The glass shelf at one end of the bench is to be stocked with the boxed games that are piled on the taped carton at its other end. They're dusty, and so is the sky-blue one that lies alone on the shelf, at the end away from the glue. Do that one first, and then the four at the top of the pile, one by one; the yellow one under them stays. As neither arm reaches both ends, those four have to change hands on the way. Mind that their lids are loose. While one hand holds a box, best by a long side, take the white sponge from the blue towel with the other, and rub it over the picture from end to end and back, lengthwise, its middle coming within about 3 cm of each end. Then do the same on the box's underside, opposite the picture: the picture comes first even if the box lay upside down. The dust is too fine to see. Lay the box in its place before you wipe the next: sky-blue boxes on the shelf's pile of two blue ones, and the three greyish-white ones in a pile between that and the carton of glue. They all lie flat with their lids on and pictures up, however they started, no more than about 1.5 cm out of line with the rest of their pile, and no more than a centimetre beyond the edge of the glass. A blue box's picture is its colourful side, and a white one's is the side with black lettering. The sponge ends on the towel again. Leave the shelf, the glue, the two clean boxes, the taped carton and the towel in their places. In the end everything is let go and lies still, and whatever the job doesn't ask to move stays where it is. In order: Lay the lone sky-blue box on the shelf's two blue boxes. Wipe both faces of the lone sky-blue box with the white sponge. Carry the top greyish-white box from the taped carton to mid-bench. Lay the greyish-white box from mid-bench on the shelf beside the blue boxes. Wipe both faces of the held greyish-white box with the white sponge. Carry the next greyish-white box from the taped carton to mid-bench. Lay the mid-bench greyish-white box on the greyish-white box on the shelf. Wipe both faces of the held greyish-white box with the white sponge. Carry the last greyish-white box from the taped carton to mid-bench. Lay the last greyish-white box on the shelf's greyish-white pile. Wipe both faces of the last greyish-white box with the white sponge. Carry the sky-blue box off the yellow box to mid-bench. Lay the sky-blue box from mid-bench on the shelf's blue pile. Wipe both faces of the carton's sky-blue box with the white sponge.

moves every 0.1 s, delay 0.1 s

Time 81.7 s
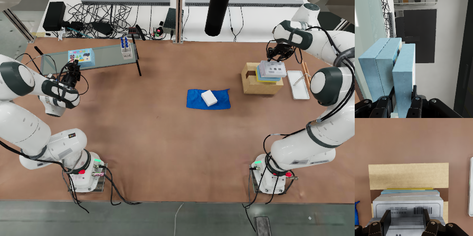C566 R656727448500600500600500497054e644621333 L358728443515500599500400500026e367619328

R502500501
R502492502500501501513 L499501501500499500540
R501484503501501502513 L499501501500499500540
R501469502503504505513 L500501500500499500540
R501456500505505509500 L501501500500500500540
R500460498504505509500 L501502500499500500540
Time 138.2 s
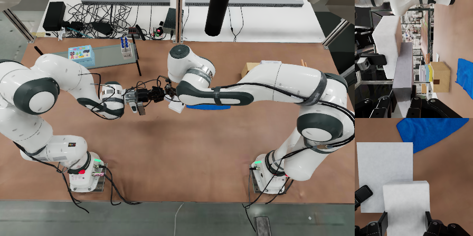C566 R510712367500600500587500450059e614620313 L500719383600500509500600500025e390619328

R495500503 L501499497
R497499502 L501499498
L501499498
L501498499
L501498499
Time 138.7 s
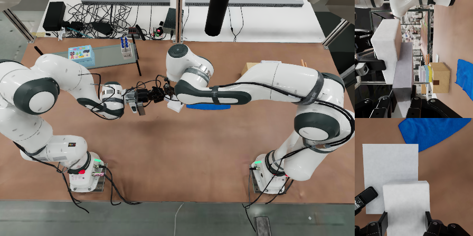C566 R508713368500600500587500450059e613620314 L500719383600500509500600500025e390619328

L500498499
L500498499
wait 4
R501499498
R501499498
R501499498
R501500499500501500490
R500501499
R503502504500503500490
R506503509500504500490
R511503518500503500490
R516503525
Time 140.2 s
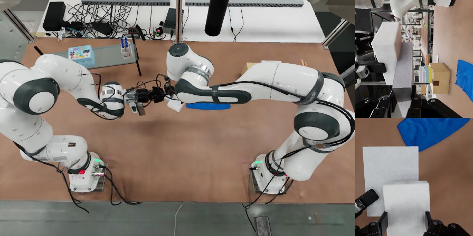C566 R509713369500600500586500448059e613620315 L500719383600500508500600500025e390619328

R520503530
R522503533
R524504534 L501499499
R525504534 L501499498
R525504533 L501499498
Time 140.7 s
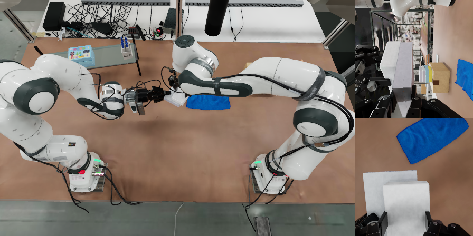C566 R514712379499600500584500446059e614620317 L500719383600500509500600500025e390619328

R525504533 L501499498
R522504529 L501499498
R519504524 L501499498
R513504514 L501499498
R507504507 L501500498
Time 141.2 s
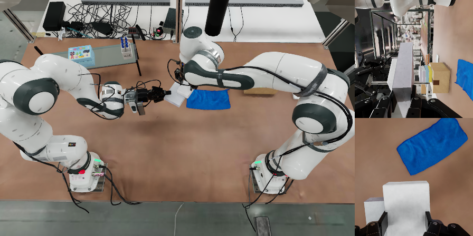C566 R521712390499600500584500446059e616620318 L500719383600500509500600500025e390619327

R501504496
R496504488
R491504478
R486504469
R483504463
R483504461 L500500502
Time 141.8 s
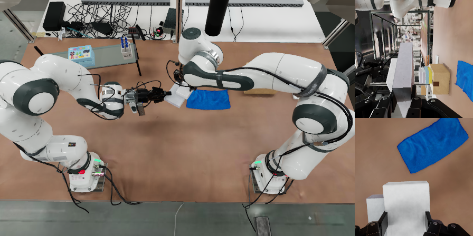C566 R519712386499600499585500447059e615620318 L500719382600500508500600500025e390619327

R484504463 L500500503
R487504466 L500499504
R491504473 L500499504
R493504478 L500499504
R495504481 L500499504
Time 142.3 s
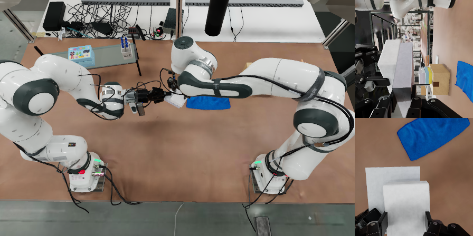C566 R512712375499600499585500447059e614620316 L500719382600500507500600500025e390619327

R496504483 L500499504
R497504484 L500499504
R497504486 L500499504
R499504489 L500500503
R499504490 L500500503
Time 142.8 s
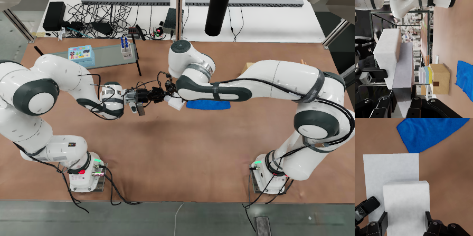C566 R509712371499600499585500447059e614620315 L500719382600500508500600500025e390619327

R498504489
R498504489
R499504491
R500504493
R501504495
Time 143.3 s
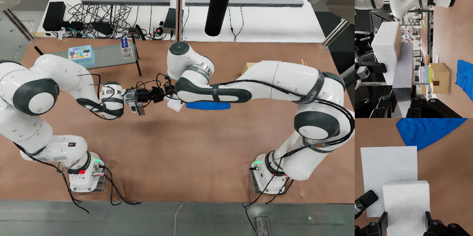C566 R508712369499600498585500447059e613620315 L500719382600500508500600500025e390619327

R501504496
R502504496
R503504498
R504504500
R504504501
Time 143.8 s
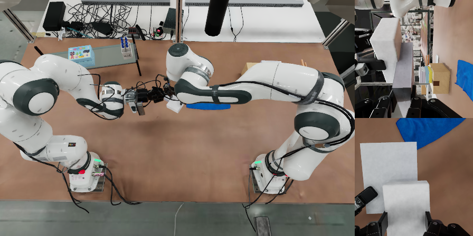C566 R507712367499600499585500447059e613620315 L500719382600500508500600500025e390619327

R504504501
R504504501
R504504501
R504504501
R504504501
R504504501
R504504501
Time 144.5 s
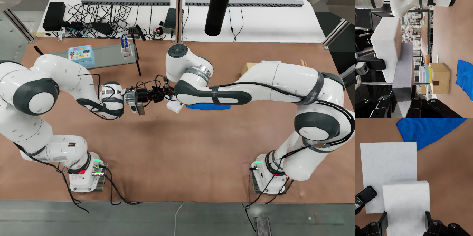C566 R508713367499600500585500447059e613620314 L500719383600500508500600500025e390619327

R504503501
R504503502 L502499500
R504502502 L501498501
R503502502 L501498500
R503494502 L501498500
R503487501
R504472502
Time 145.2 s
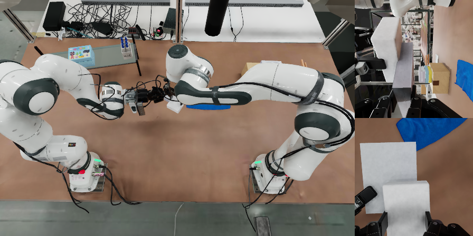C566 R508713367500600500585500447059e613620314 L500719383600500508500600500025e390619327

R505458503
R504451503 L499502499
R510447511500497501490 L497506497
R516447518501495501490 L497507496
R518454521500493501490 L497507496
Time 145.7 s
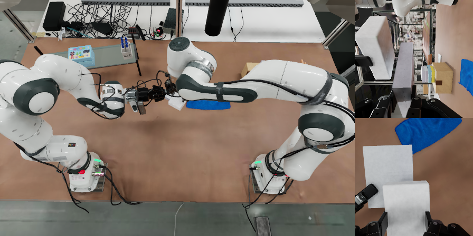C566 R511703368501600500585499447059e616619313 L501717383600498508502600501025e390619327

R525465526500491501490 L497507496507500502490
R530475530500489502490 L497507496514500503490
R533483532500488502490 L497507496521500504490
R537488533500488502490 L497508496531500505490
R539491531500487502490 L497508496540500506490
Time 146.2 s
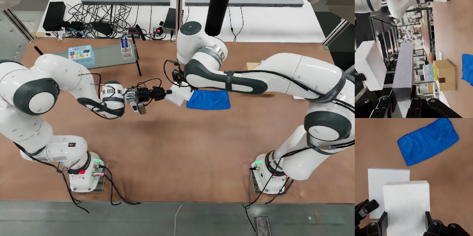C566 R521696377502600500589499455059e620617313 L501717383600498508501599515025e390619327

R540492530500487502490 L497508497546500506490
R527491521500490503490 L496508497534500505490
R526491521500490503490 L496508497535500505490
R527492523501489503490 L496508497539500506490
R531492528501488504490 L497508497546500506490
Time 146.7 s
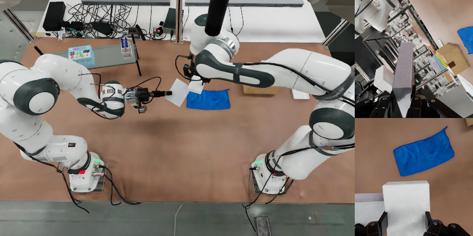C566 R534697387503600499594497466059e625616313 L501717383600498508497580559025e390619327

R524491523501490504490 L497508497534500505490
R526492524501490504490 L497508497535500505490
R527494524501489504490 L497507497539500506490
R531496528501487504490 L497508497546500506490
R534501530501486503490 L497508497549500507490
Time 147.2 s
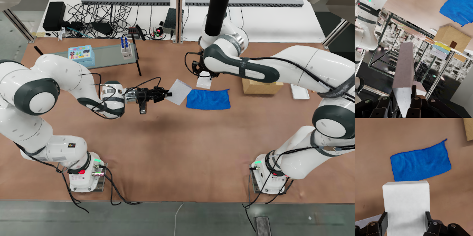C566 R545699395503600499597497476059e628616313 L501717383600498508493541591025e390619327

R534506531501485503490 L496508497550500507490
R532508529501485503490 L496508497550500507490
R528515526501484504490 L496507497551500507490
R524520524502484504490 L496507497551500507490
R521524522502484504490 L497507497551500507490
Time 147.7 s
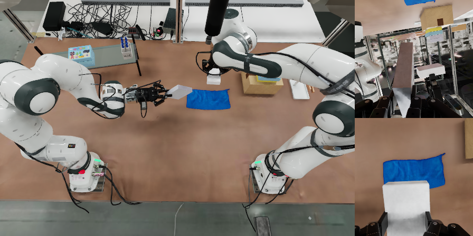C566 R558707405503600498600497492059e630615314 L501717384600498508492478597025e391619327

R515529518501485503490 L496507496551500507490
R510533515501485503490 L496507496551500507490
R506535515501486503490 L496506497551500507490
R501538514501486503490 L496506497551499507490
R499540513501487503490 L496506497551499507490
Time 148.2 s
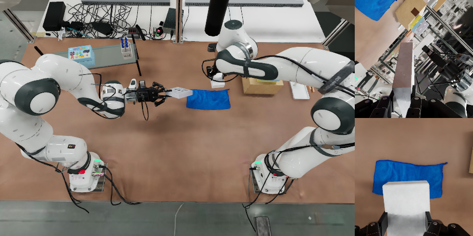C566 R565721408502600499600498509059e630616316 L501718384600498508494423563025e391619327

R496541512501487503490 L496506496551500507490
R495541511500487503490 L495506496542500506490
R494541510500488503490 L495505496534500505490
R493541510500488504490 L495505496528500505490
R492526510500492504490 L495506496519500504490
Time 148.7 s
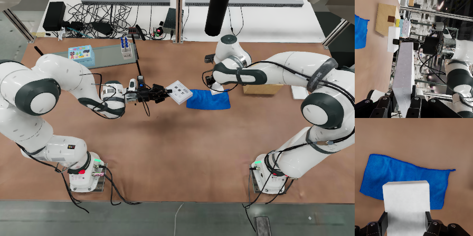C566 R566740409504600500597496524059e625618321 L502718384600498508497401513025e391619327

R491526510500492505490 L495506496511500504490
R491528510500491505490 L495505496506500503490
R490534510500489505490 L495505496504500503490
R491525509500492504490 L495505496503500503490
R490529510500493504490 L495506496502500503490
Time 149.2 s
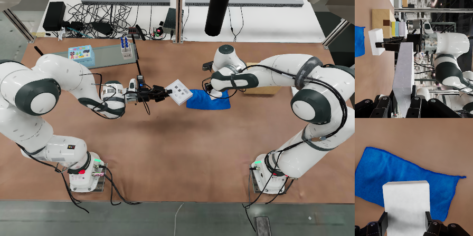C566 R567754409503600500594497535059e621621326 L502718384600498508498400502025e391619327

R490531510500493504490 L494506496502500503490
R490531510500493505490 L494506496502500503490
R490531510499495505490 L494506496502500503490
R490527511499496504490 L495506496502500503490
R490522512500498504490 L495506496502500503490
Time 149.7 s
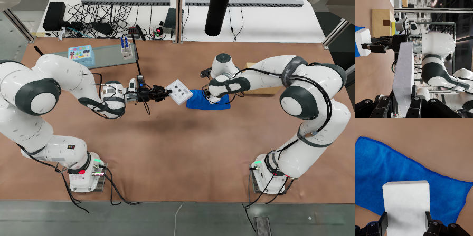C566 R567768408504600500591497541059e615625331 L502718384600498508498400502025e391619327

R489516512500498504490 L495506495502500503490
R488511512500499505490 L495505495
R488507512500499505490 L495505496
R489505513500499505490 L495505496
R489504513500499505490 L495505496
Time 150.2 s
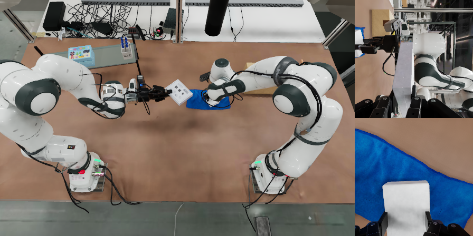C566 R567775408504600499590497543059e612628335 L502718384600498508498400501025e391619327

R489505513500499504490 L495505496
R489504513500500504490 L495505496
R488504513500500504490 L495505496
R488501514500500504490 L495505496
R487498514500500505490 L496503496
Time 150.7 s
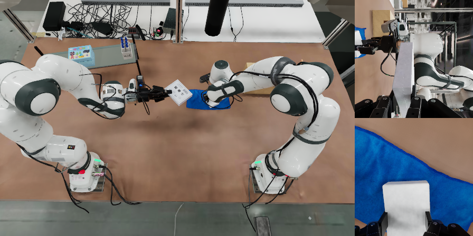C566 R568779408504600499590497543059e611630336 L501718384600499508499400500025e391619327

R487496514500500505490 L498502497
R487495514501500505490 L499501498
R487495514501499504490
R488495514500499504490
R488496513500499504490
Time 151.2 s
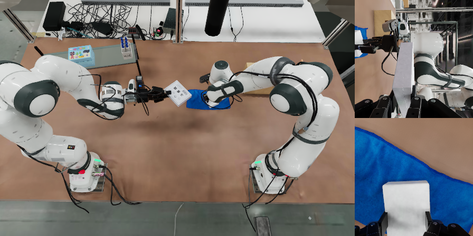C566 R567779408503600500590497543059e611630337 L500719383600500508500400500025e391619326

R489496513500499504490
R489496513500499504490
R489496513500499504490
R489496513500500504490
R489496513500500504490
R490496512500500504490
R491497510500500503490
R491497509
R492497509
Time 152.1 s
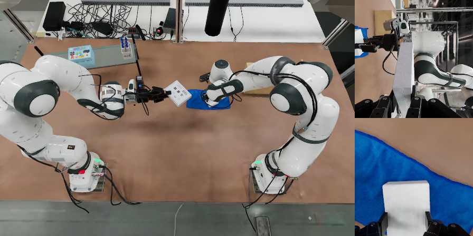C566 R566779409502600500590498543059e611630337 L500719383600501508501400500025e391619326

R492498509
R492498509
R492498509
R492497509
R492497509
R493498508
R495498506
R495499505
R495499505
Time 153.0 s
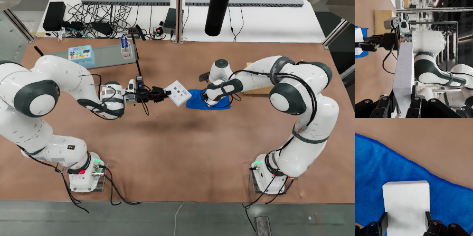C566 R565778410501600500590499543059e611630338 L500719383600501508501400500025e391619326

R495498505
R495498505
R495498505
R495498505
R495498505
R496499504
R498499503
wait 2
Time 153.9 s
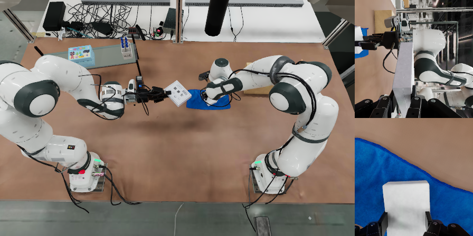C566 R564778412500600500590500543059e611631338 L500719383600501508501400500025e391619326

hold
hold
R500500499500499500529 L494501505500498500490
R500500499500500500529 L488501509500496500490
R501500499500500500529 L476503519500491500490
R501500499500500500523 L466504527500487499490
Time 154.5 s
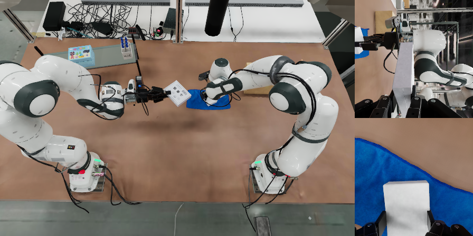C566 R564778412500600500590500543072e611631338 L499720384600501509501400500025e391619325

R501500500500500500510 L462503530500485499490
R501495499 L459502532500484498490
R501490499 L458500532501483498490
R501485499 L457499532501483497490
R503472499 L455498532502482497490
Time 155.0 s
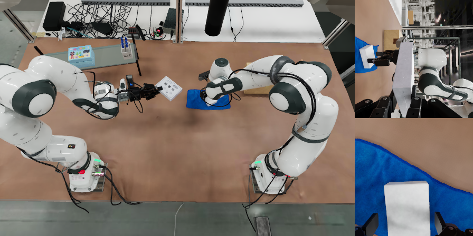C566 R564778412500600500590500543088e611630338 L486723393597503523503400502025e389618324

R505460497 L454498532502482497490
R508450497 L454499531502482497490
R514444497500502499500 L453499530502483497490
R521443497500503499500 L452499530502483497490
R526445497500504498500 L452499529502483497490
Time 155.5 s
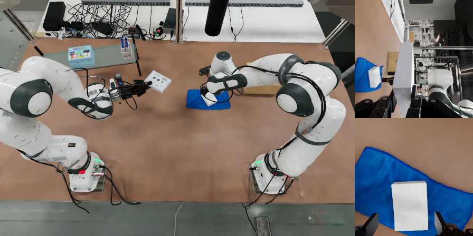C566 R563766413498600499591502542088e615626334 L471724403592504540503400502025e386617322

R532448497501505498500 L451499529502482497490
R536451497501505498500 L451499527502483497490
R539454496501506497500 L451499526503483498490
R542455495501506497500 L450499525503483498490
R543456495501507497500 L449499525503483498490
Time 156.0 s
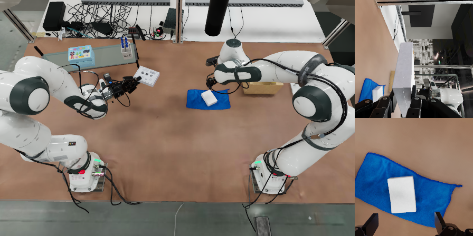C566 R571748415497600499593503538088e624620326 L455725412584503555502400502025e384617322

R543457495501508497500 L448500524503483498490
R544458495501508497500 L447500523502483498490
R545460495502508497500 L447500522502483498490
R545461495502508497500 L447501521502483499490
R548464495501509497500 L447500520503484499490
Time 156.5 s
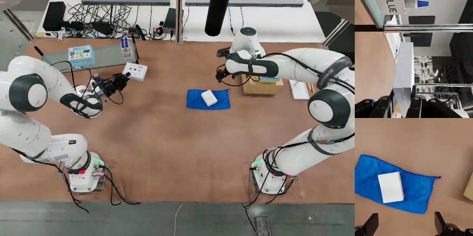C566 R583734417497600499595503531088e632616319 L438727420573503568501400503025e381617322

R550466495501509497500 L446501519503484499490
R551469496501509497500 L445501518503484499490
R552472497501509497500 L445502518503484499490
R553475497501509497500 L446504518503484499490
R553477497501509497500 L447505518503484499490
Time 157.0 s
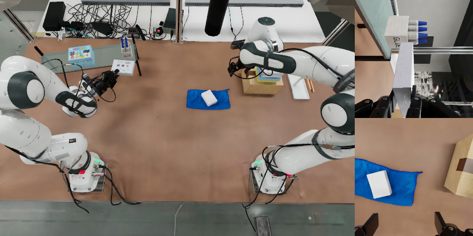C566 R600722419497600499598503522088e640614312 L419727427561502579501400502025e378617322

R555480498501508497500 L451508520502485500490
R556483498501508497500 L454512522502486500490
R556485498501507497500 L458515524502487500490
R556487498501506497500 L464519529502489500490
R556489497500506497500 L470523534501491499490
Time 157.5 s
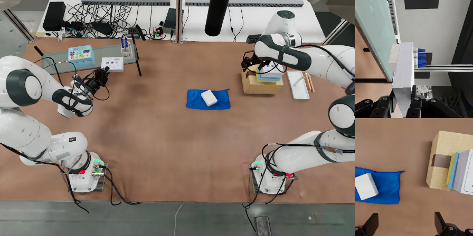C566 R615716421498600500599502513088e644614308 L406728431552502586501400502025e376617324

R556490497500506498500 L474525537501492499490
R556491498500506498500 L478527538501493499490
R557491499500506497500 L481527538502493500490
R556491499500506497500 L483527536502493500490
R541492498500504497500 L485523528502494500490
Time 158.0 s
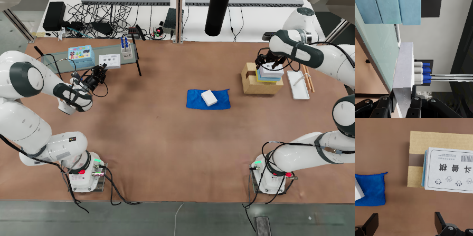C566 R634714422497600500600503505088e647614306 L400732440548501588500400502025e373620332

R536492497500504497500 L487520523501495500490
R533492497500503497500 L488517518501495500490
R533492497500503497500 L488514515501495500490
R532493497500503497500 L489513514501495500490
R529494497500503497500 L489513513501495500490
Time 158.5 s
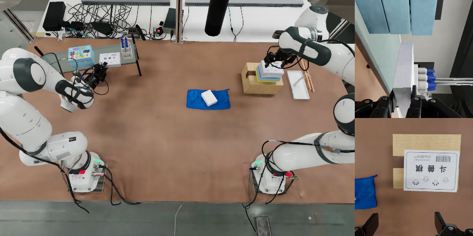C566 R645713424497600500600503500088e648614306 L399735445547501588500400502025e371623338

R524495496499502497500 L489514512501495500490
R521495496499501497500 L489514511501495500490
R520496496499501497500 L489514510501495500490
R519496497499501497500 L490513509501495500490
R519497497499502497500 L490512509501495501490
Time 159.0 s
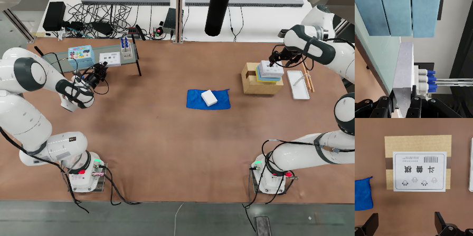C566 R651711424497600501600503498088e649614306 L399735446547501588499400502025e371624339

R519497497499502497500 L490512509501495501490
R517498497499501497500 L490512508501495501490
R514498496499501497500 L490512508501496500490
R512499496499500497500 L490512508501496500490
R510499496499500496500 L490512508501496500490
